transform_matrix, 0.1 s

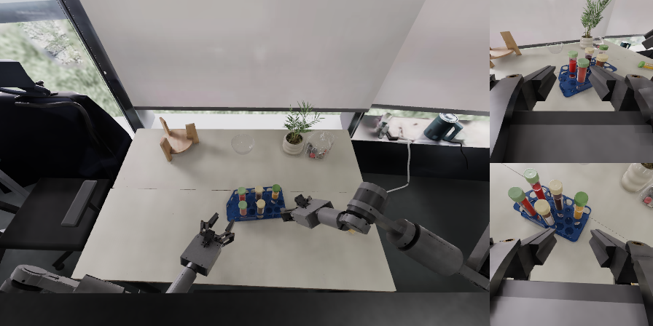R 494 -151 165, 53 25 -81, 50 -87 6, 52. L 451 92 151, 86 -36 -36, -38 -92 0, 52. Base. Camera 108 0 945, 60 2 -80, 0 -100 -2
right matrix: 0.690 0.496 0.527 0.494 0.436 -0.866 0.245 -0.151 0.578 0.060 -0.814 0.165; gripper: 0.052
left matrix: 0.333 -0.383 0.862 0.451 -0.137 -0.924 -0.358 0.092 0.933 0.001 -0.360 0.151; gripper: 0.052
base: 0.000 0.000 0.000

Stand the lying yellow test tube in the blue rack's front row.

right matrix: 0.731 0.525 0.435 0.497 0.487 -0.849 0.205 -0.170 0.477 0.062 -0.877 0.178
left matrix: 0.331 -0.384 0.862 0.451 -0.137 -0.923 -0.359 0.093 0.934 0.001 -0.358 0.151
